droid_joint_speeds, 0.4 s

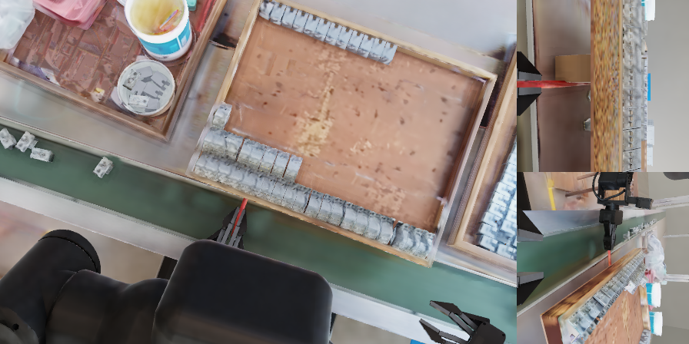R joints 49 -37 -22 -90 -31 -38 84, 133 -336 107, 24 92 -31, 97 -25 0, 31. L joints 45 1 -21 -88 -18 -37 26, 196 68 20, 98 -5 -19, -5 -100 -1, 7. Camera 123 0 1109, 16 5 -99, 32 -95 0

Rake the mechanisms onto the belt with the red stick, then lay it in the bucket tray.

[0.00, 0.00, 0.00, 0.00, 0.00, 0.00, 0.00, 0.70, -0.35, 0.05, -0.20, -0.05, 0.15, 0.38, 0.17, 1.00]
